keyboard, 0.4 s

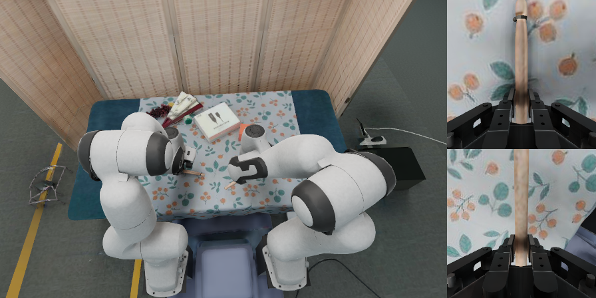R 110 1066 489, -1 100 -5, 54 -4 -84, 16. L -205 1150 551, 0 100 0, -18 0 -98, 16. Camera 1175, 0 86 50, 100 0 0

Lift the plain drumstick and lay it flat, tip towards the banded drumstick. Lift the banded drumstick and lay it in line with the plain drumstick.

R> x16 L> d4 r54 s8 q6 x16
